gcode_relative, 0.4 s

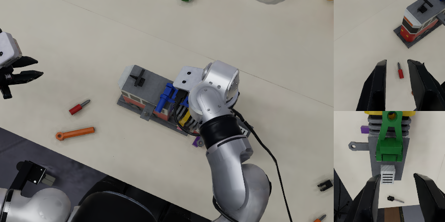R 330 -64 208, 2 -12 -99, 100 -8 3, 37. L 243 308 255, 57 -46 -68, -63 -78 0, 24. Camera 105 -42 946, 23 10 -97, 40 -92 0

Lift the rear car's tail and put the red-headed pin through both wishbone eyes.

T1 G91 G1 X1.9 Y-13.8 Z4.1 A3.1 B-4.6 C-4.6 S37.4
T2 G91 G1 X5.0 Y3.9 Z-24.9 A-0.5 B2.9 C-2.5 S32.9
